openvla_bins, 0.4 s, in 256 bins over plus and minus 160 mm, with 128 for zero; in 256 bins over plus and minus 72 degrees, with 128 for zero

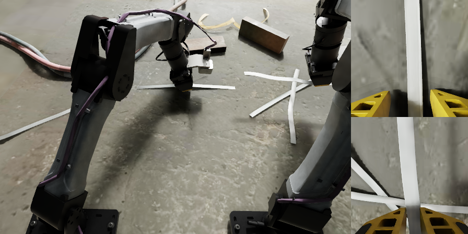R 407 -104 617, 34 58 74, -16 81 -56, 13. L 44 -117 745, 36 53 77, -2 82 -57, 39. Camera 564, -1 -57 -82

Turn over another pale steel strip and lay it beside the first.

118 123 125 135 125 128 0 126 108 96 127 127 116 173
